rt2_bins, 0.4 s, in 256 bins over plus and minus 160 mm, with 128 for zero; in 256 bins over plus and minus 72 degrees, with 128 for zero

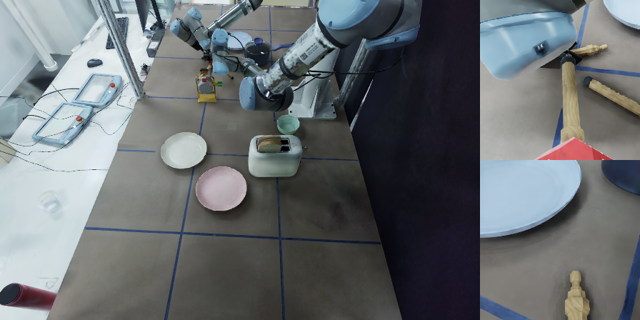R 604 -430 17, -62 -26 -73, -39 92 0, 40. L 555 -184 135, 19 -58 -79, -98 -20 -9, 65. Camera 371 1121 1008, 1 -57 -82, -100 -4 1

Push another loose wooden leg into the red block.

0 128 128 128 128 128 128 255 124 108 129 119 139 124 185
